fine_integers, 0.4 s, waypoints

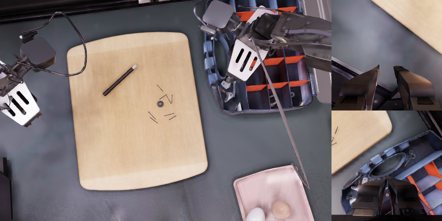R 243 -158 87, 17 22 -96, 82 -57 1, 0. L 194 293 123, 0 0 -100, -82 -57 0, 21. Camera 14 24 888, 15 -2 -99, -14 -99 0
24308,-15783,8739,-26611,-13920,-3800,2,19366,29256,12291,-27818,14512,29,2061

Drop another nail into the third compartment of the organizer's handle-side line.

25326,-18668,8694,-26753,-13511,-4164,0,19362,29268,12282,-27799,14509,58,2182
